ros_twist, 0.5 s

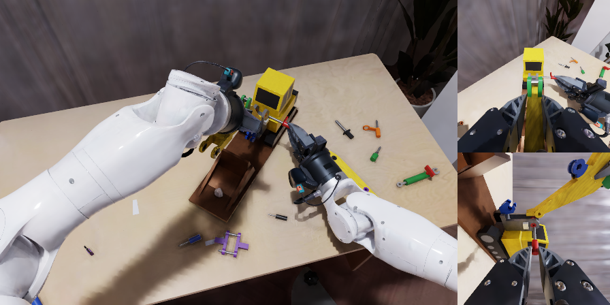R 544 -206 125, 96 27 1, 0 -2 100, 11. L 533 -70 228, 46 -48 -75, -69 -72 4, 20. Camera 84 62 819, 52 -12 -84, -23 -97 0

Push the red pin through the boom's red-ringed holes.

right_twist: {linear: {x: 0.000, y: 0.000, z: 0.000}, angular: {x: 0.00, y: 0.00, z: 0.00}}
right_gripper: {position: 0.000}
left_twist: {linear: {x: -0.001, y: -0.001, z: 0.000}, angular: {x: 0.00, y: 0.00, z: 0.00}}
left_gripper: {position: 0.000}
